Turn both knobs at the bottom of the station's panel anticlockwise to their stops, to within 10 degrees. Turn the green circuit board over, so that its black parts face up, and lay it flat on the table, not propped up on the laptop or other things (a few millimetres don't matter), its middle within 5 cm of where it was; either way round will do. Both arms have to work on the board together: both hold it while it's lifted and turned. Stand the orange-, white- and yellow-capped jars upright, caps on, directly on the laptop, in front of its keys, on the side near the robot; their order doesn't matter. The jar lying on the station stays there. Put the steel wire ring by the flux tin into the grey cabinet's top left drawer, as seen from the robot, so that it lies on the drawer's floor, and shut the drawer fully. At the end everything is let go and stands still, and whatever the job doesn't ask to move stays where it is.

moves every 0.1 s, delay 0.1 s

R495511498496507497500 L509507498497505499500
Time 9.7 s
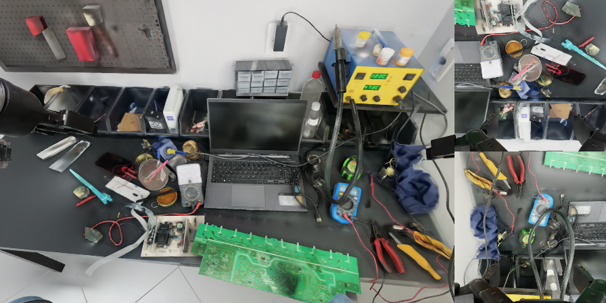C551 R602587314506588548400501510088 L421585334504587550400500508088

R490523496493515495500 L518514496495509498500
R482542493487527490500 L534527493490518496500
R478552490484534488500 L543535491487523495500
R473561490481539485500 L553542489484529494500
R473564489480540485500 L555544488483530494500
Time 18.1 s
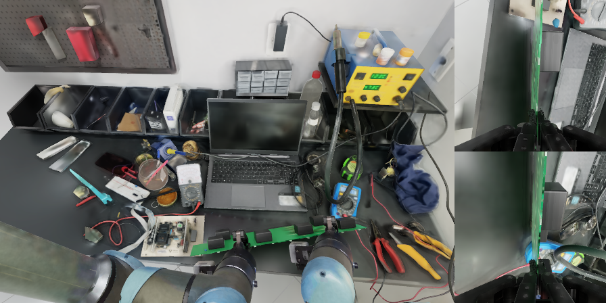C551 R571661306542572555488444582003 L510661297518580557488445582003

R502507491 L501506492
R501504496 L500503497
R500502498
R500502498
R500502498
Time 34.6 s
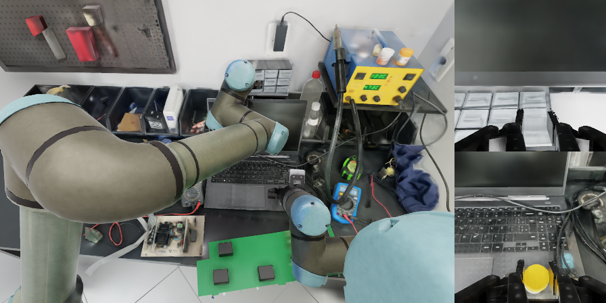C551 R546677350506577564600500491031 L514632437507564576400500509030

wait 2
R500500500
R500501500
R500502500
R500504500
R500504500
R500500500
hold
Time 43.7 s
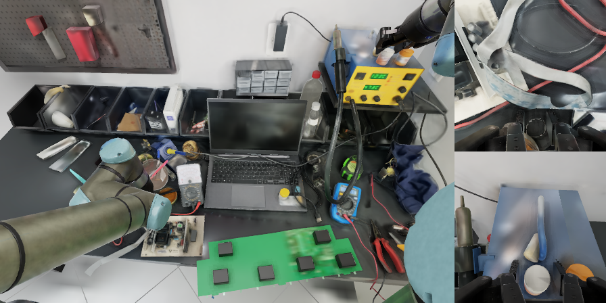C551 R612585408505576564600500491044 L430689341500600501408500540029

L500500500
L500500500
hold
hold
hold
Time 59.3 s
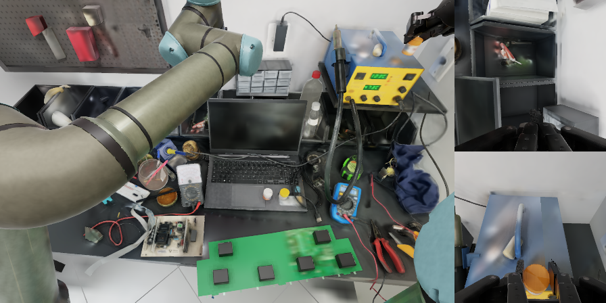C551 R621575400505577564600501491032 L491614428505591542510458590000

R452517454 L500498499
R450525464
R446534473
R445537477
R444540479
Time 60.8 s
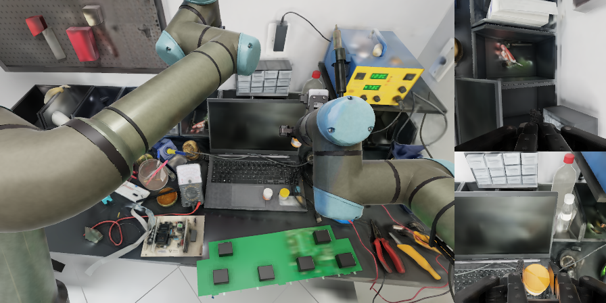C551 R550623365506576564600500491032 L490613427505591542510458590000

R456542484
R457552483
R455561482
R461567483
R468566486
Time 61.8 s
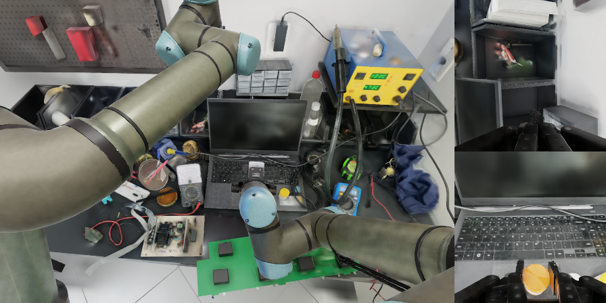C551 R518670352506576564600500491032 L490613427505591542510458590000

R499516499
R499515500
R499515500
R499508500
R500503500
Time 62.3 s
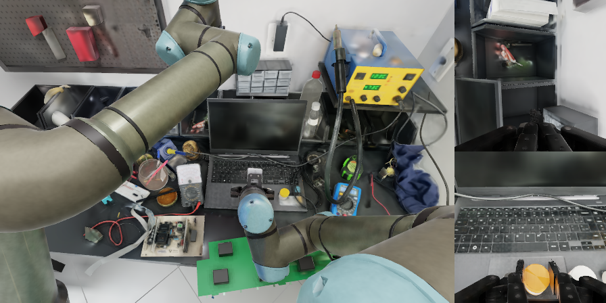C551 R518678351506576564600500491032 L490613427505591542510458590000

hold
hold
R500500500500500500516 L500500500500500500540
R500500500500500500516 L500500500500500500540
R500500500500500500516 L500500500500500500540
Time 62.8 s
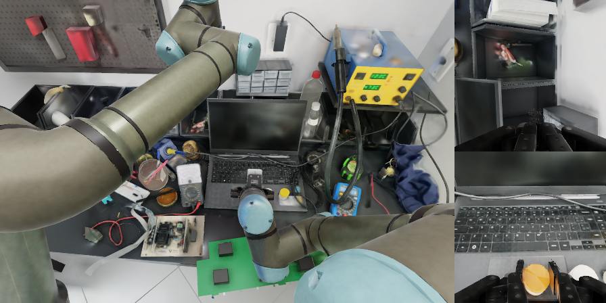C551 R518678351506576564600500491035 L490613427505591542510458590009

R500500500500500500510 L500500500500500500540
L500500500500500500540
L500500500500500500540
L500500500500500500532
L500500500500500500519
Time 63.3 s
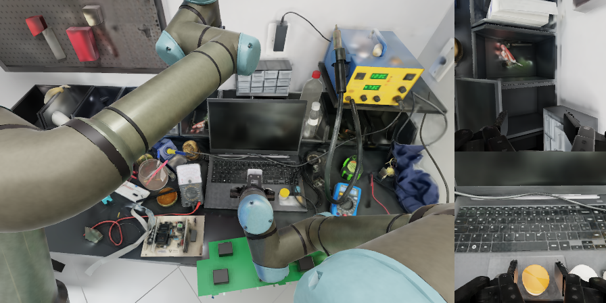C551 R518678351506576564600500491048 L490613427505591542510458590075

L500500500500500500506
hold
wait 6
R500489497
R500478494
R501466492
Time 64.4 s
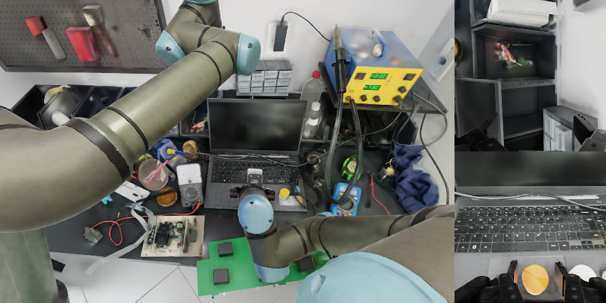C551 R518677351506576564600500491048 L490613427505591542510458590087

R502464493
R509454497
R516446501
R531434505
R540431506
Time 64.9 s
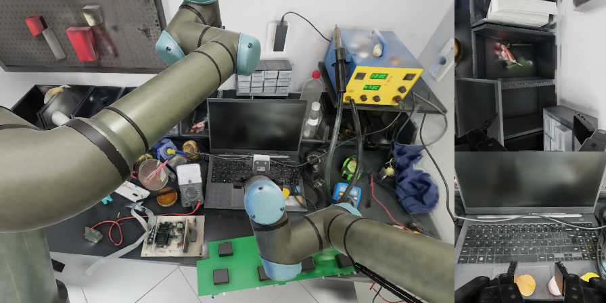C551 R522657349506577564600500491048 L490613427505591542510458590087

R548439506506507510500
R549450506512515519500
R555461505516521527500
R559462505516522528500
R565463505516522529500
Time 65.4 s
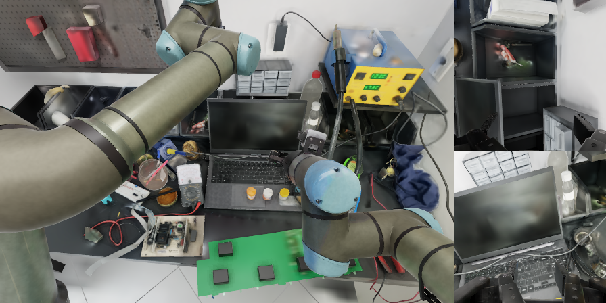C551 R544632352501567574593526475048 L490613427505591542510458590087

R567463505516522529500
R568464506516522529500
R567465506516522529500
R565472512516522529500
R563478517517522529500
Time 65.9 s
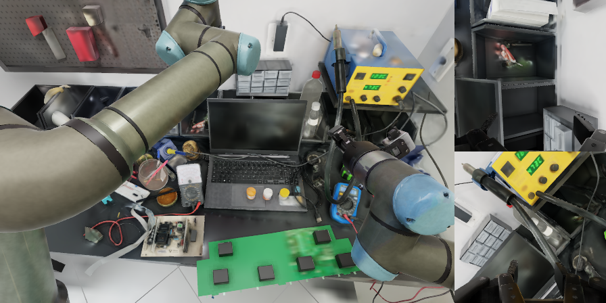C551 R575616355503547588557572460048 L490613427505591542510458590087

R559489528517517528500
R556495535518511526500
R552506546518507525500
R550512551518507525500
R545517552517507524500
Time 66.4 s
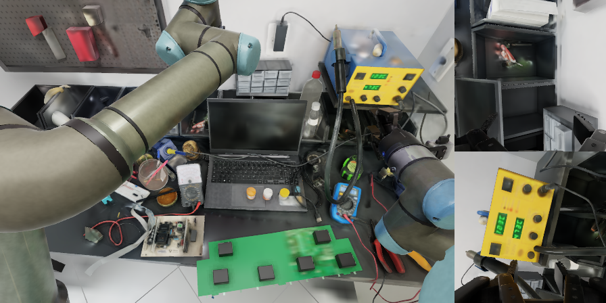C551 R601613370508523597512596476048 L490613427505591542510458590087

R542516549516507522500
R530513536512505517500
R521509526509503512500
R509504512504501505500
R504502506
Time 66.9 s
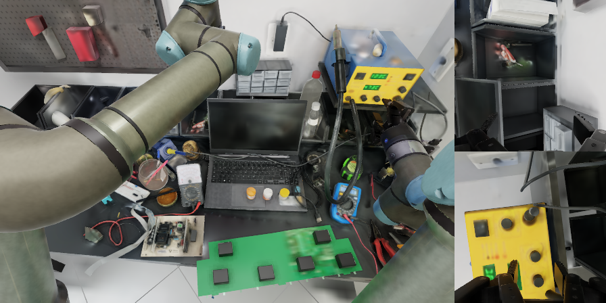C551 R616619388512506599483598496048 L490613427505591542510458590087

hold
hold
hold
hold
R501500510500500500481
R502501519500501500481
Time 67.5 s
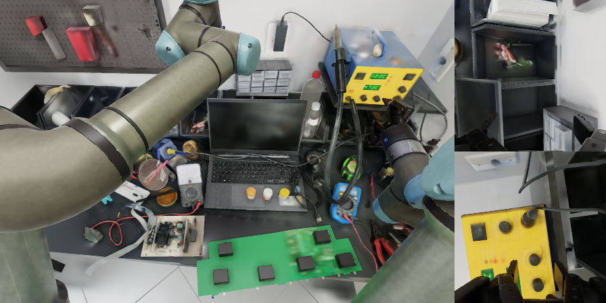C551 R616619389512506599482598497048 L490613427505591542510458590087

R503502523500501500481
R502503518
R502502515
R502503514
R502502509
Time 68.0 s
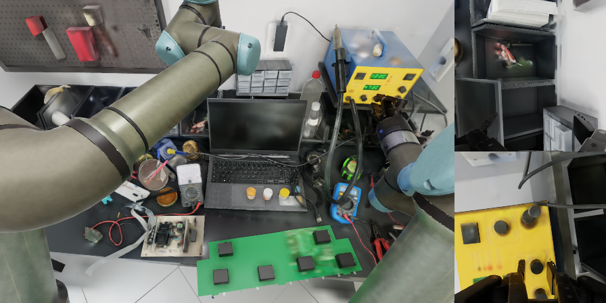C551 R617619396513505599482598497029 L490613427505591542510458590087

R501502504
hold
hold
R500501500500500500488
R500501500500500500488
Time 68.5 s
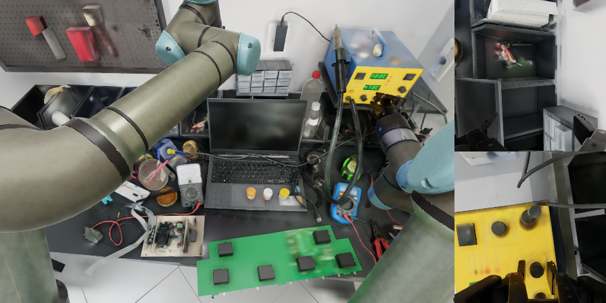C551 R618620399513505599482598497028 L490613427505591542510458590087

R500501500500500500488
hold
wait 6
R500500500499499491500
R500500500497499481500
R500500500495498462500
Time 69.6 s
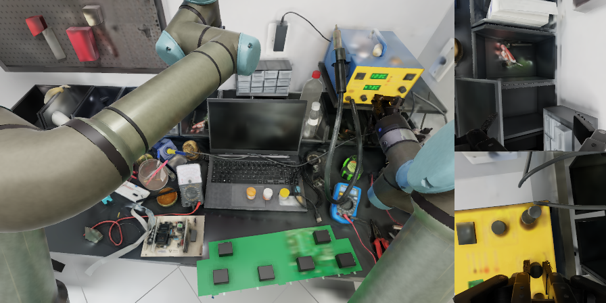C551 R618620399513505599484599497017 L490613427505591542510458590087

R500500500494497451500
R500500500493496441500
R500499500492496440500
R500499500492497438500
R500499500492497439500
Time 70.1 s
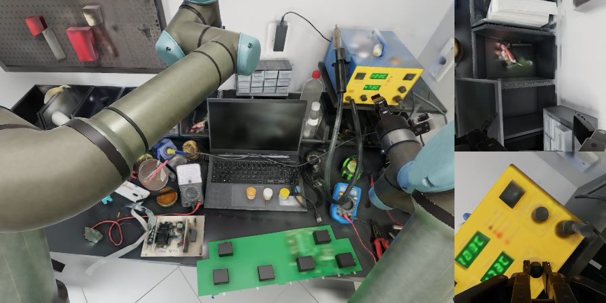C551 R618620399512505599566574488017 L490613427505591542510458590087

R500499500493496439500
R499499500493496439500
R499499500493496438500
R499499500493497438500
R499499500493497440500
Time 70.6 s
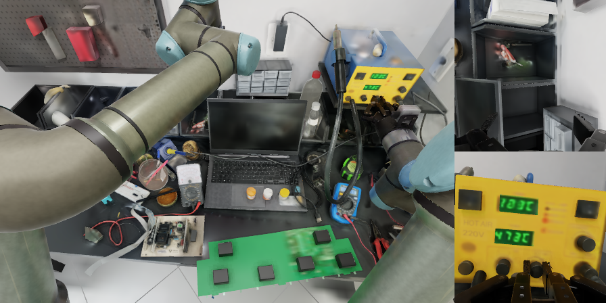C551 R618620399512505599598484489017 L490613427505591542510458590087

R499499500493497443500
R498499500493497449500
R498499500494497454500
R498499500496498473500
R498500500499499489500
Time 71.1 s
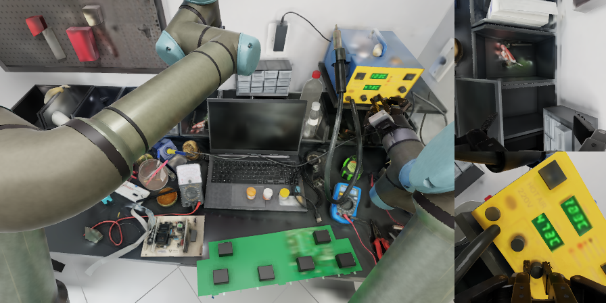C551 R618620399512505599558419497017 L490613427505591542510458590087

hold
hold
hold
hold
R499500500499499500511
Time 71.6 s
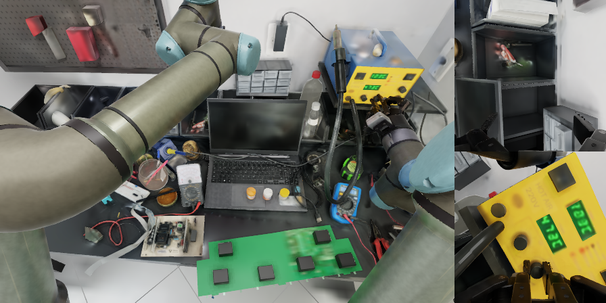C551 R618620399512505599550414498017 L490613427505591542510458590087

R499500500499499500511
R498500500500499500511
hold
hold
hold
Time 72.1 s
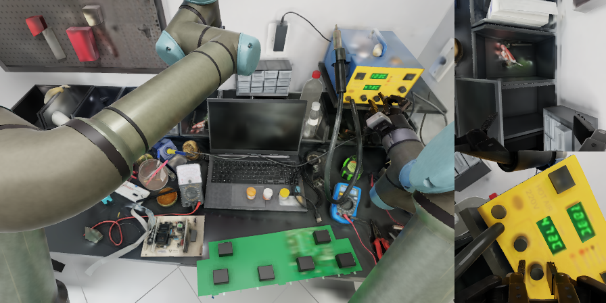C551 R618620399511505599550414498028 L490613427505591542510458590087

hold
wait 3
R500500492
R499500484
R498499483501501507500
R496498489501501515500
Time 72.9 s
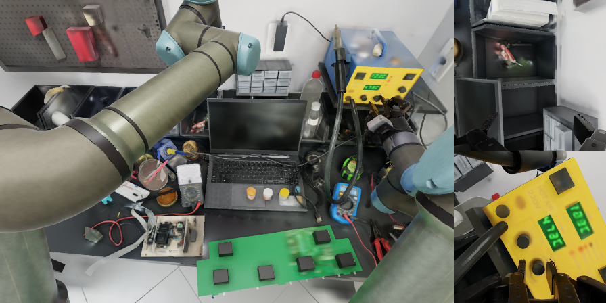C551 R617620395511505599551414499028 L490613427505591542510458590087

R496499496503502531500
R495499498505502543500
R494499500507503553500
R493500500507503556500
R493501500507503557500
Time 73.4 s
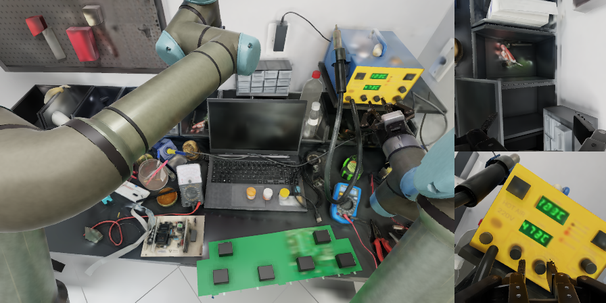C551 R615619393511505599586450493028 L490613427505591542510458590087

R493501500507503558500
R493501501507503558500
R492501501506503557500
R493501501506503557500
R493501500507503557500
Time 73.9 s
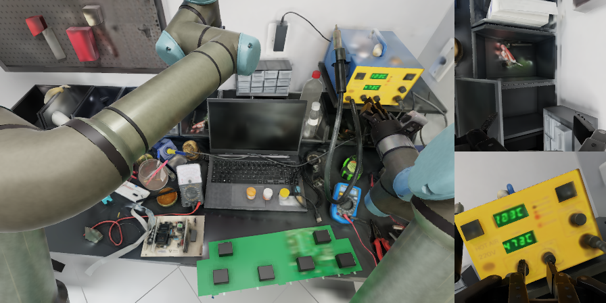C551 R612619394512505599587548487028 L490613427505591542510458590087

R493499501507504558500
R492499500507504557500
R493500501506503555500
R495499501507503551500
R496499502505502539500
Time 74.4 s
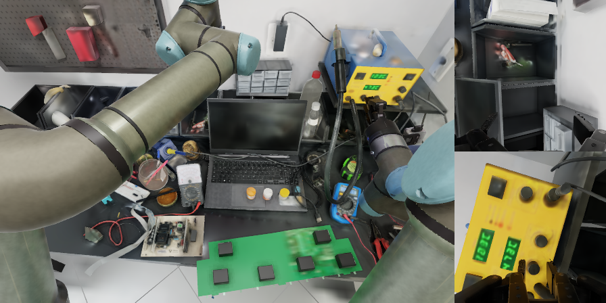C551 R609619394513506599523597492028 L490613427505591542510458590087

R497499503504502528500
R499500508502500514500
R500500512501500506500
R501501515
R501502515
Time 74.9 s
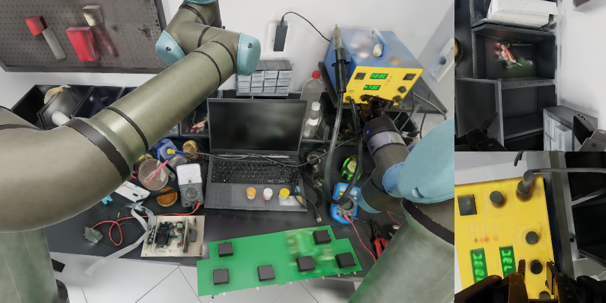C551 R608619397512505599482598497028 L490613427505591542510458590087

R501501510
R501501504
hold
hold
hold
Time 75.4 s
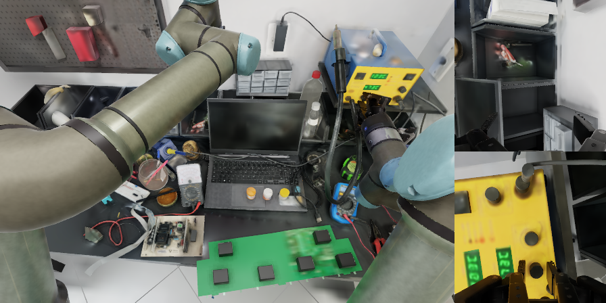C551 R608619400512506599482598497028 L490613427505591542510458590087

R500500501500500500488
R500500501500500500488
R500500500500500500489
hold
hold
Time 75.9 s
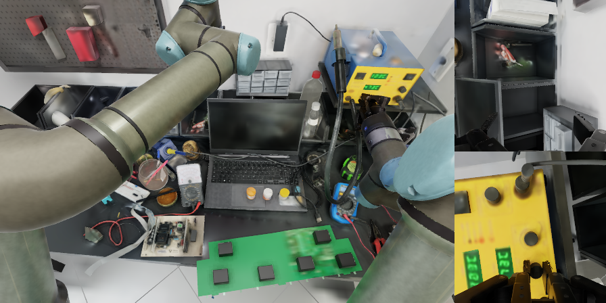C551 R608620400512506599482598497017 L490613427505591542510458590087

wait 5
R500500500499500490500
R500500500498499480500
R500500500496498462500
R500500500494497451500
R500500500493497441500
R500500500493497440500
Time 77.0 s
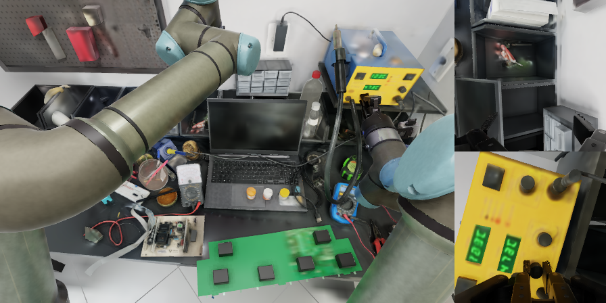C551 R608620400512505599532594491017 L490613427505591542510458590087

R500499500492497439500
R500499500492497439500
R500499500492496439500
R500499500493496438500
R500499500493496438500
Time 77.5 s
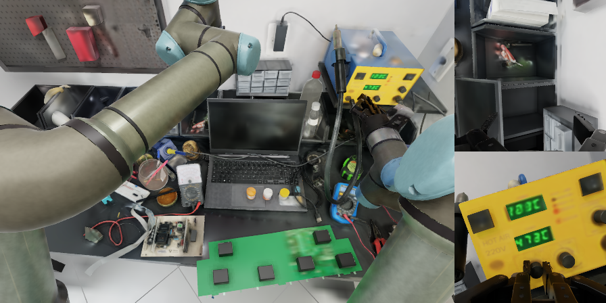C551 R608620400512505599593534487017 L490613427505591542510458590087

R499499500493497438500
R499500500493497441500
R499500500493497443500
R499500500494497449500
R499500500494497454500
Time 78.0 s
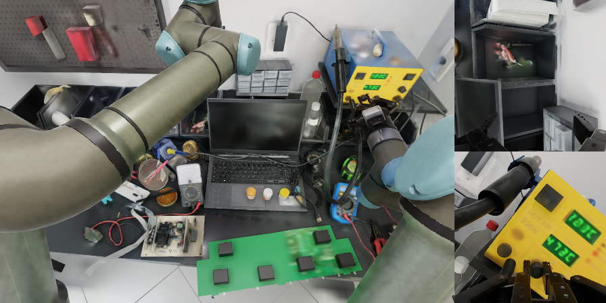C551 R608620400512505599580440494017 L490613427505591542510458590087

R499500500496498473500
R499500500498499489500
hold
hold
hold
R499500500500500500511
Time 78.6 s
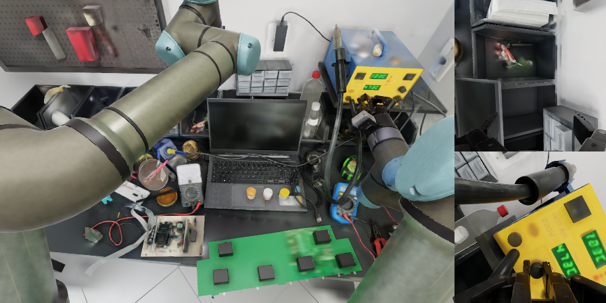C551 R608620400511505599550414499017 L490613427505591542510458590087

R499500500500500500511
R499500500500500500511
hold
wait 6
R499500491
R499500481
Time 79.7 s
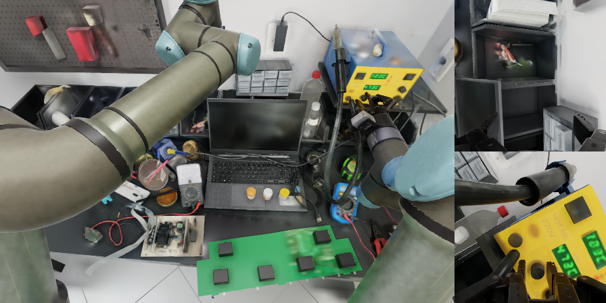C551 R608620399511505599550414499028 L490613427505591542510458590087

R500494475497500501500
R503489475494500503500
R507475474485500507500
R511465472478500510500
R509463476479499509500
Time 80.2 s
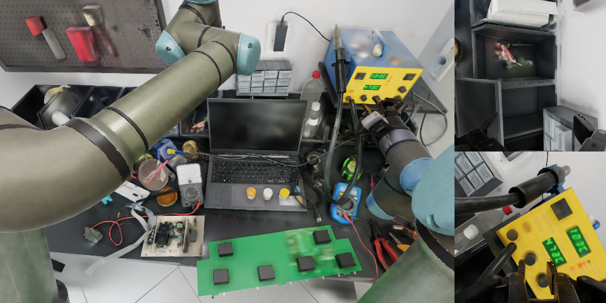C551 R608617390510514598554416506028 L490613427505591542510458590087

R507473482484499507500
R505486492492500503500
R503492496497500501500
hold
hold
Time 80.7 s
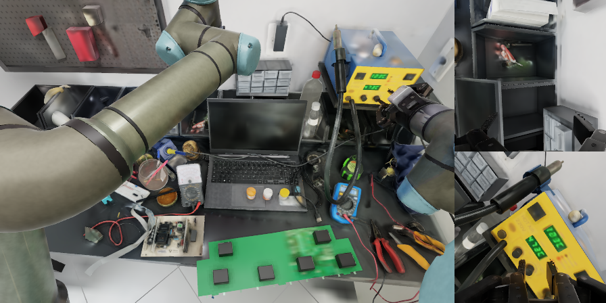C551 R611606382507537592562425525028 L490613427505591542510458590087

hold
hold
hold
hold
hold
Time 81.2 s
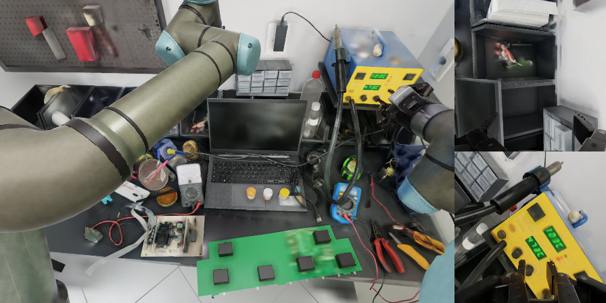C551 R611606382507537593562425525028 L490613427505591542510458590087

hold
hold
hold
hold
hold
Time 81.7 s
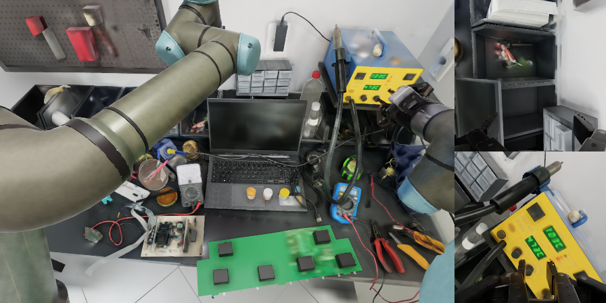C551 R611606383507537593562425525028 L490613427505591542510458590087

hold
hold
hold
hold
hold
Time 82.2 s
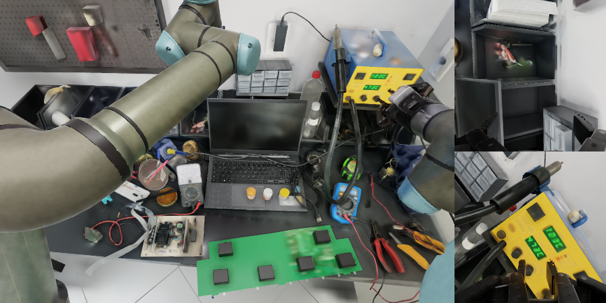C551 R611606383507537593562425525028 L490613427505591542510458590087

done
